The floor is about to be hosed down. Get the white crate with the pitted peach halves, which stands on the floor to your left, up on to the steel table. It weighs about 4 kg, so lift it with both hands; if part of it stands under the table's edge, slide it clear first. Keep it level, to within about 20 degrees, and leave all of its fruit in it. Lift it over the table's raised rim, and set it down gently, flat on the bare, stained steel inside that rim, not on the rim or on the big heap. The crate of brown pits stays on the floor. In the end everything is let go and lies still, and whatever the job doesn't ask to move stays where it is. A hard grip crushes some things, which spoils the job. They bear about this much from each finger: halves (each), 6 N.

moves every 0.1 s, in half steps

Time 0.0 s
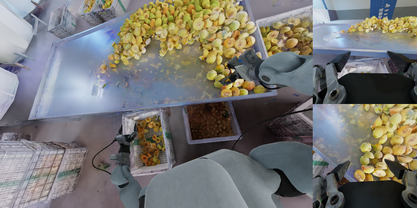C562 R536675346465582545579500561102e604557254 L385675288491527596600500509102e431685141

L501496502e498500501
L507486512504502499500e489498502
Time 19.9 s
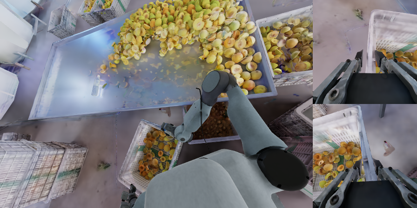C562 R424747285439577521546512588032e525639320 L352748174438575524528493596031e418611119

hold
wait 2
R484502507 L495502503
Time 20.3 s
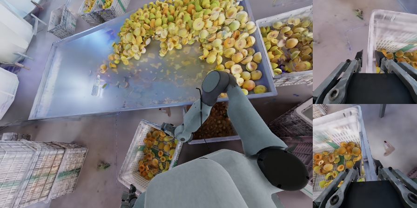C562 R424747285439577521546512588032e526639320 L352748174438575524528493596031e418611119

R470506513 L492504506
R453506524 L487504511502502500500
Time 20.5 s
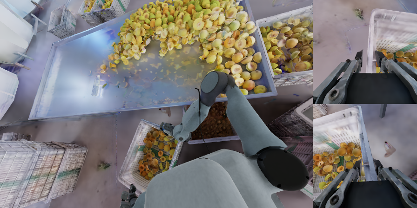C562 R420748286439577520545512588032e524639319 L351749174438575524528493596031e417611119

R444508528 L484504515
R453506526 L487504513
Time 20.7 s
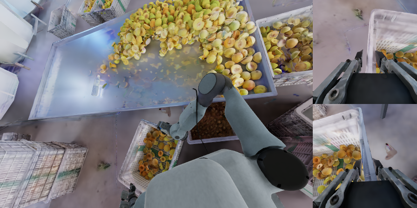C562 R415749288439577520545512588032e521640318 L350749175439575525529492595031e416612119

R466504521 L489502512501500502500
R483502510500500498491e484494496 L494500507501500502490
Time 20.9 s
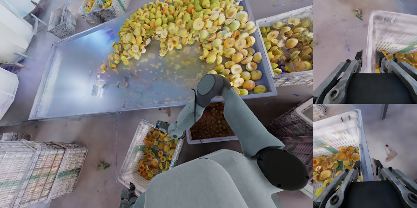C562 R412749289439577521545512588031e520640318 L349749176438575525529492596030e416613119

R491498504500500500491e490492498 L497500505502500500490
R497498503502500500493 L497500503502500500493
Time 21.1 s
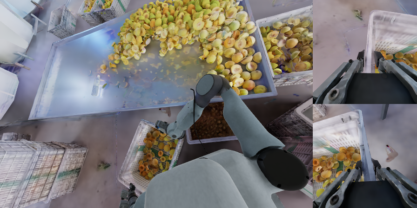C562 R412749289439577520545512588025e519640318 L350749176438574525528492596024e416613119

R499500504 L497498503
hold
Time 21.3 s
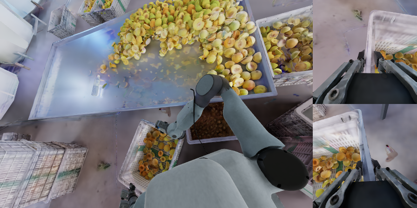C562 R412749289439577521545512588023e519640317 L349750176438574525529491595022e416613119

R497498503
R499498504
R500498502500500500478 L498498501500500502477
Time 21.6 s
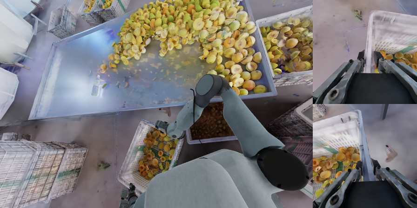C562 R412749290439577521545512588019e519640317 L349749177438574525529491595019e416613119

R500500502500500500477 L498500501500500502477
R499500498498500500486 L499500496500500500485
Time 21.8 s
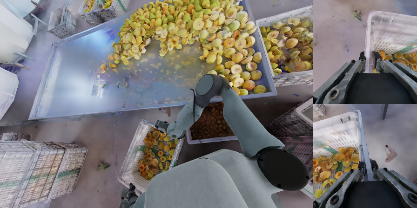C562 R412749290440577521545512588015e519639318 L350749177438574526529491595015e416613119

R499498498500500500487 L499500498500500500485
R499498498500500500487 L497500495498500500485
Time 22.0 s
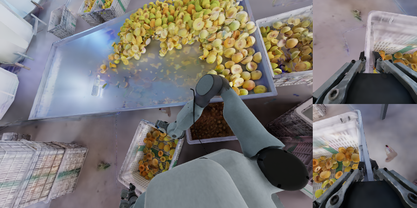C562 R412749290440577521546512588015e519639317 L350749177438574526529491595015e416613119

L499500498
hold
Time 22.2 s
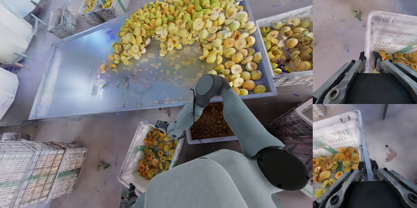C562 R412749290440577521546512588015e519639317 L349749177438574526529491595016e416613119

R493494494 L500498502
R487490493 L498498508
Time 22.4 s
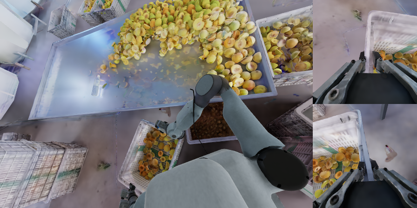C562 R412749290440577521546511588015e518639317 L349749177438574525529492595016e416613119

R484486490 L501496513
R480482487 L502496519
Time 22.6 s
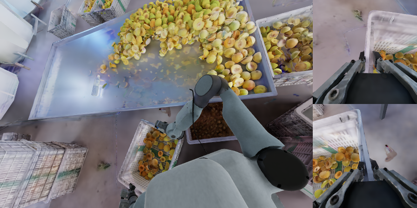C562 R412749290441578522546510588015e517639317 L349749176438575524528493596017e415613119

R475474486 L502490525
R471466483 L503486530
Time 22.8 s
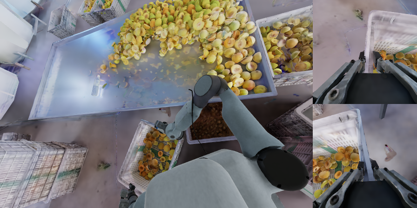C562 R411749290442579522547510588016e517639317 L349749176438575522527494596017e415613119

R473458483499498506490 L505476532
R475450486498498508490 L504466534506504501490
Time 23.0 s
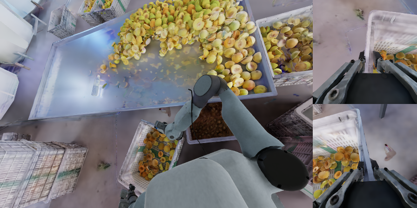C562 R412748289443579522547509588016e516638317 L350748175438576521527495596018e416611119

R475438486498496508490 L502454535508504502490
R474430488498498510490 L499446537507504504490
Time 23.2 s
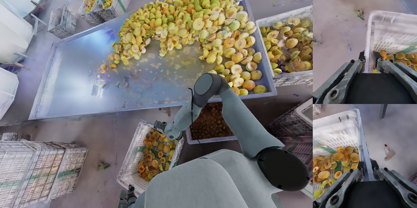C562 R412745289443579522547510588016e517636318 L350745175438576521526495596018e418608119

R475422486500498510490 L497434538507506504490
R477416484500498508490 L498426536507506504490
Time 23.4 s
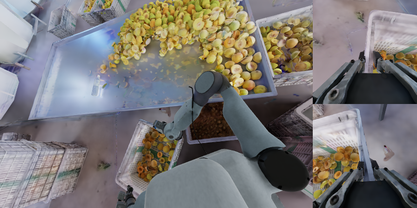C562 R412740289443579522547509588016e518633318 L350739175438576521526495596018e420604119

R474406481498496508490 L494418534507506504490
R471402483498496510490e515468508 L492414535507506504490e528436511
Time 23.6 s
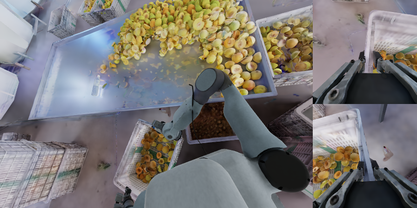C562 R412736288444580522547510588016e519630319 L350735174439576521526495596018e423600119

R469400482500496510490e513472507 L486410534507506504490e530432513
R468400480500498508490 L486410532507506504490
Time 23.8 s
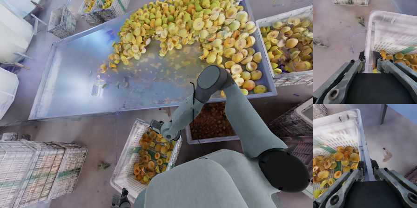C562 R412727288443579522547510588016e520627320 L349725174438576521526494596018e427591121

R463396481500498508490 L485410529505506503490
R461394483500496510490 L480410530505506503490
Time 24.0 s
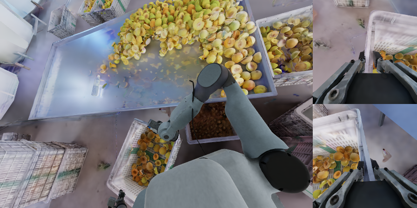C562 R411720287444580522547510588017e520624320 L348718173439576521525494597018e432586122

R456390486500496510490 L478408532507508506490
R456390486500496510490e502476500 L479408530507508506490
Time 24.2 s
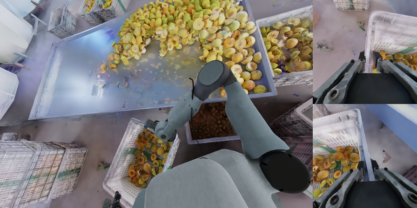C562 R409712286443580521547510588016e521620320 L346710173438576521526494596017e436581123

R456390486500498510490e500480500 L479410528505506503490e535446525
R458392486500498510490 L479410530505506503490e532448528
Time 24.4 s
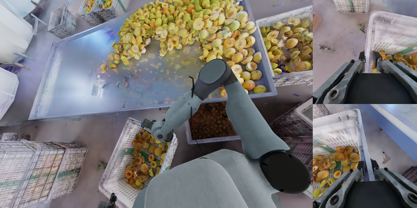C562 R407705286443580521547510588017e521618320 L344702172438576522525493596017e440575126

R457390490500496508490 L479412530503508503490
R457388490500496508490 L479412530503508505490
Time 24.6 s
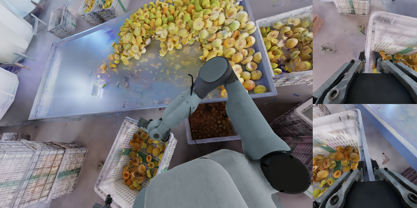C562 R405698286444580521547510588016e520615320 L342694172439576522526493596017e444571129

R456388494502498511490 L478412532505508505490
R458386496502498511490e497468495 L478410532505506505490
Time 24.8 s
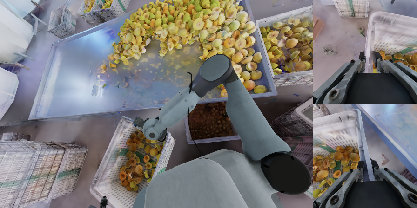C562 R403690286444580521547509588017e520611319 L340687173438576522526493596017e448568131

R459386499500498510490e501468496 L480410534503506503490
R463388499500498510490 L483412535503508503490e527460535
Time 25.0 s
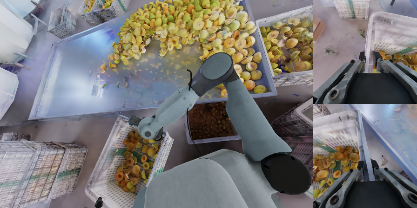C562 R402682287444580521547509588017e520608319 L338679173439576522526493596017e451564134

R465386502500498510490 L483412535503508505490e526462537
R468384507500498510490 L485412538503506505490
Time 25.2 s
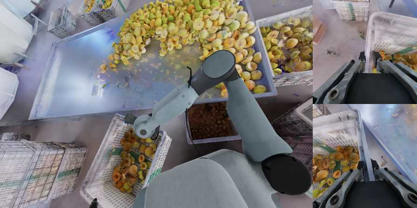C562 R400675288444580521547510588017e521605318 L337671174439576522526493596017e453560137

R471386510500498510490 L488412540503506503490
R471386510500498510490 L488410540503506503490
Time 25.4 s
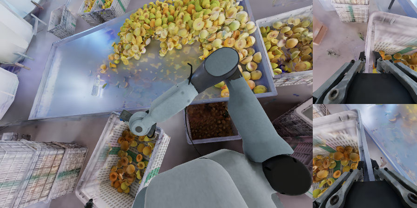C562 R399667290444580521546510588017e521601317 L336664176439576522526493596017e456558141

R473384510500498510490 L489410538503506505490
R476384513502498511490 L489412538503506505490
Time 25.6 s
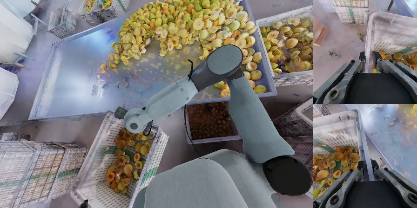C562 R399660292444580521546510588017e522598317 L336656178439576522526493596017e459555144

R478384515502500511490 L491410539503506505490
R480384514500500510490 L491408537503506505490
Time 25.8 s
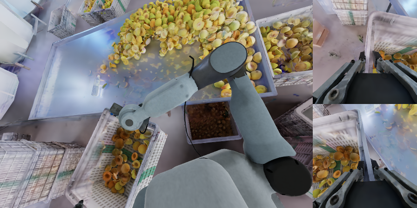C562 R398654293444580521546510588017e523595316 L335651179439576522526493596017e461554146

R480384514500500510490 L492410535503506505490
R482386516500500510490 L492412535503506505490
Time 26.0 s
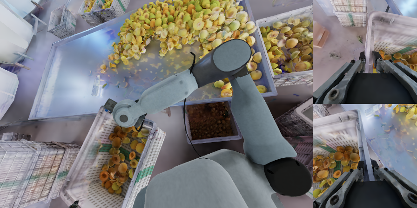C562 R398645295443580521546510588017e524591315 L335642181439576523527493596016e464552149

R482396514500500510490 L492418533503504505490
R485404511502500511490 L493426531503504505490
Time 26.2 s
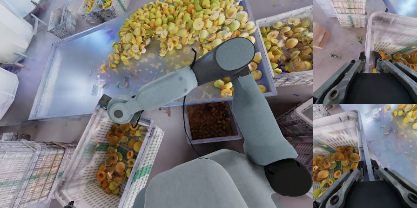C562 R397639297443580521546510588016e525588314 L335636183439576523527492596016e465550152

R488416507502500511490 L493438529503504505490
R488424505500500508490 L496446526503504505490
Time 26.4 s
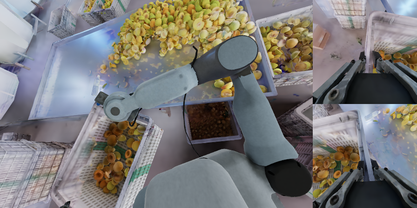C562 R397634298443579521546510588016e525587313 L335632184439576523527492596016e466550153

R487436503500500508490 L497458522
R488446499500500508490 L495466519
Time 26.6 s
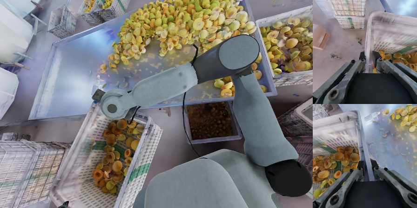C562 R397632299443579521546510588016e525586313 L335630185439576523527492596016e467549154

R489456495500498508490 L494472517e505492515
R489460495500498508490 L496478516e503492513
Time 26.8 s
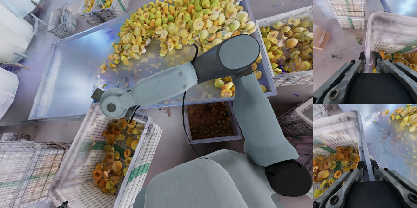C562 R397631300443579521546510588016e525585313 L335629185439576523528493596016e467549155

R489462493500500508490 L494480515
R487462493500500508490 L495480513
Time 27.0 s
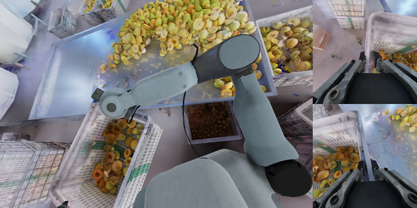C562 R397631300443579521546510588016e525585313 L335629185439576523528493596016e467548156

R487462493500500508490 L495480513
R488462491500500508490 L495480513
R490462491500498508490 L495480513
R489462493500498508490 L495480513
R491462494500500508490 L493480519503504505490
R493464496500502508490 L493480523503504505490
R495464503500504508490 L488480534503506505490
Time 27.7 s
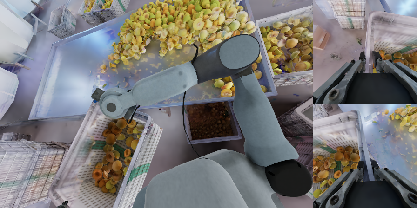C562 R398631300443579521547510588017e525585313 L334629186439576523528493596016e466548156

R498462508500504508490 L484480543503508505490
R505464515500506508490 L480482557503512503490
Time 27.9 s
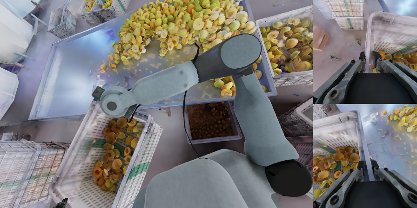C562 R398631302443579522548510587017e526585313 L334629188439576524529493595016e465547157

R508466518500508508490 L477482564503514503490
R512468526500510508490 L476480576503516505490
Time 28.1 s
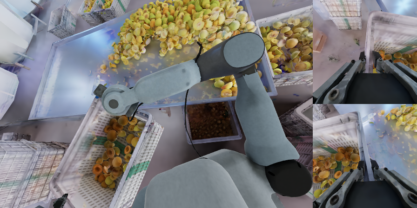C562 R400631304444579523550510586016e528585313 L332629193441576526532493594016e462547157

R515466532502512509490 L475478587505516505490
R517466541502512509490 L475476597505516505490
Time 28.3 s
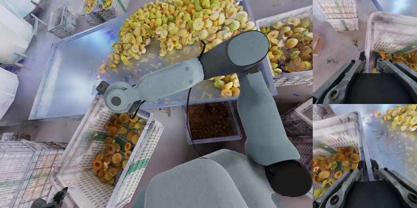C562 R403631309445579527555511583016e531586314 L329629202442576530537492592016e457545159

R517468543502512509490 L477478599505516505490
R519468543502512509490 L479478604505518505490
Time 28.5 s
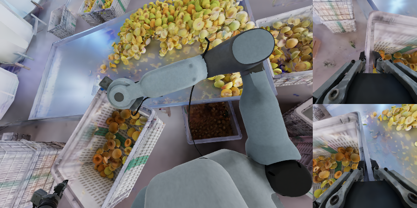C562 R406630314445578529558510580016e533586315 L327629210443576533541492591016e452544161

R518470545500512508490 L481476605505518505490e456498504
R518470545501512506490 L485476605505518505490e456500502
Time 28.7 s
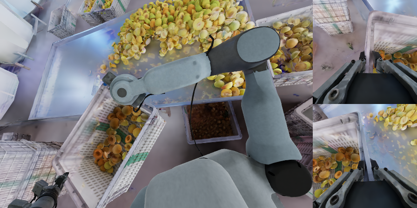C562 R409630319447578532562511578016e536586316 L326629218445576535546492589016e447544162

R520470546503512507490 L487474608505516505490
R522470546502514509490 L488472610505516505490
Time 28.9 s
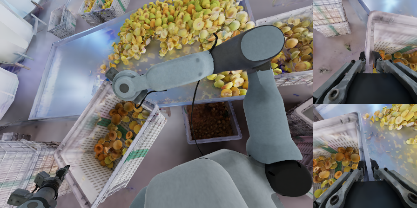C562 R412630324448578534565510575016e539586316 L325629227446575538549492587016e443543163

R522470544502514509490 L488472610507518506490e455500510
R521470542502512509490 L491474607507518506490e453504505
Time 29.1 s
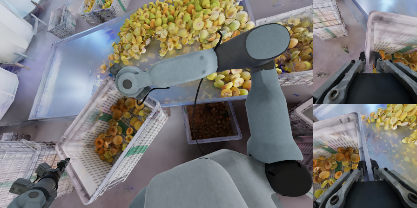C562 R415630328450578537569511572016e541587317 L323629236448575541554492584016e438543165

R523470542502512509490 L495474608507518506490
R524470545504512507490 L498470613507518506490
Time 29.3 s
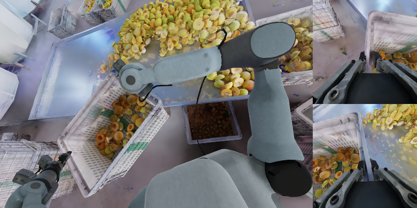C562 R419630333451578539572511569016e544587317 L323629245450575543558492581015e433543167

R525470543504512507490 L500470613507516504490
R527470541504512509490 L502470612507516504490
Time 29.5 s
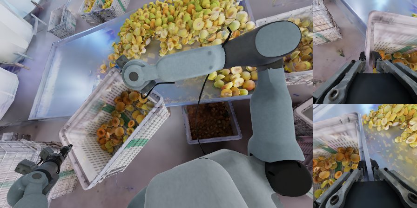C562 R422630338453577542575511565016e547588317 L323629254452575546561491579015e429543171

R527468541504512509490 L504470612507518506490e458504521
R527468541504512507490 L507470611507518506490e459506519
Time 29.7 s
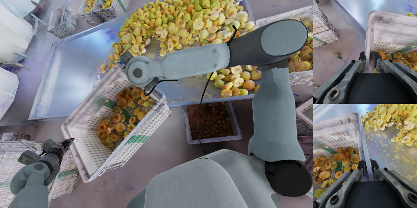C562 R426631342454577544578511562016e550588317 L323630263454574548565492576015e425543174

R528468539504512507490 L509468611507518504490
R528468539504512507490 L513466612507518504490
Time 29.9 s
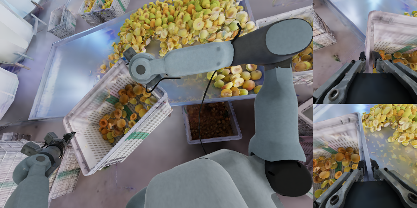C562 R430631346456577546580511558016e552589317 L323629272456574550568492573015e421543177

R530466540504512507490e530486493 L515466612507516504490
R532466540504512507490e531486491 L519466611507516504490
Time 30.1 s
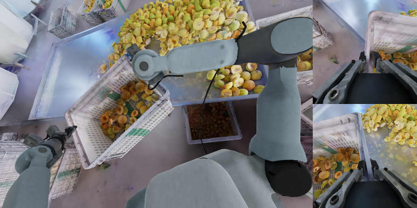C562 R434631350458577548583511555016e555588317 L324630280458574552571492570015e417544182

R534464539504512507490 L520466614509518504490e461512524
R532462536506512508490 L523464612509518504490e459516519
